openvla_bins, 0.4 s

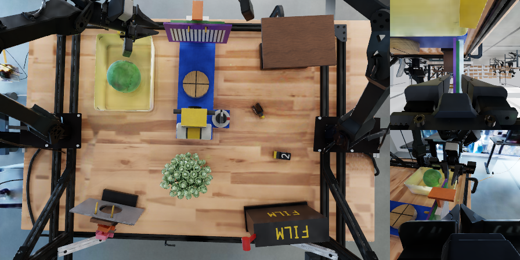R 50 -351 539, -88 12 46, -14 -99 0, 0. L -118 -297 622, 90 5 43, 4 -100 3, 14. Camera 737, -2 -3 -100

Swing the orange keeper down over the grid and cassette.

127 123 130 122 124 129 0 128 128 128 128 128 128 46
